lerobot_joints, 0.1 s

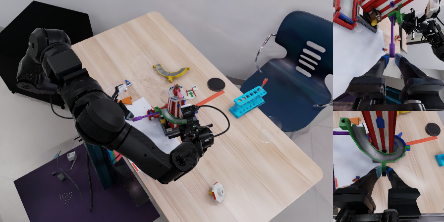R joints 44 44 -75 63 31 43 -1, 313 -106 103, 18 67 -72, 96 -27 -1, 9. L joints 28 -29 20 93 -75 -26 22, 166 31 116, 49 -80 -33, -12 -44 89, 13. Camera -98 -572 1094, 33 47 -82, 83 -56 1
{"right_j1.pos": 44.0, "right_j2.pos": 43.6, "right_j3.pos": -74.8, "right_j4.pos": 63.3, "right_j5.pos": 31.0, "right_j6.pos": 43.3, "right_j7.pos": -0.7, "right_grip.pos": 9, "left_j1.pos": 28.2, "left_j2.pos": -28.8, "left_j3.pos": 20.2, "left_j4.pos": 92.9, "left_j5.pos": -75.3, "left_j6.pos": -25.7, "left_j7.pos": 22.4, "left_grip.pos": 14}

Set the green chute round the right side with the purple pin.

{"right_j1.pos": 44.0, "right_j2.pos": 43.6, "right_j3.pos": -74.8, "right_j4.pos": 63.3, "right_j5.pos": 31.0, "right_j6.pos": 43.4, "right_j7.pos": -0.7, "right_grip.pos": 0, "left_j1.pos": 27.2, "left_j2.pos": -28.1, "left_j3.pos": 19.4, "left_j4.pos": 92.5, "left_j5.pos": -75.5, "left_j6.pos": -25.3, "left_j7.pos": 24.0, "left_grip.pos": 0}
